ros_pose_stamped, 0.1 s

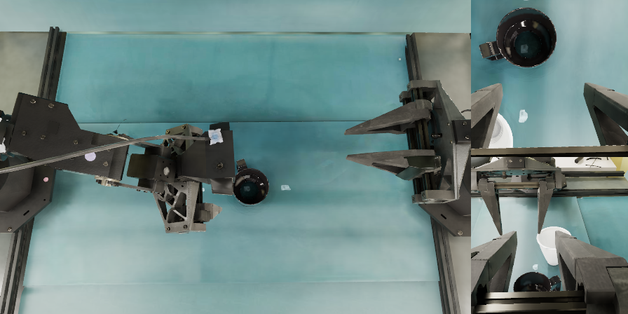R 5 -155 286, 1 99 -14, 100 -1 0, 30. L -31 33 155, 1 -50 -86, -100 -7 3, 64. Camera -126 4 693, 27 0 -96, 1 -100 1
right_pose: {position: {x: 0.0054, y: -0.1548, z: 0.2856}, orientation: {x: -0.536, y: -0.532, z: -0.466, w: 0.461}}
right_gripper: {position: 0.0305}
left_pose: {position: {x: -0.0315, y: 0.0327, z: 0.1547}, orientation: {x: 0.707, y: -0.657, z: 0.180, w: 0.189}}
left_gripper: {position: 0.0638}

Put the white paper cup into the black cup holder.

right_pose: {position: {x: 0.0236, y: -0.1080, z: 0.2634}, orientation: {x: -0.605, y: -0.564, z: -0.406, w: 0.389}}
right_gripper: {position: 0.0304}
left_pose: {position: {x: -0.0166, y: 0.1029, z: 0.1813}, orientation: {x: 0.681, y: -0.662, z: 0.215, w: 0.228}}
left_gripper: {position: 0.0669}
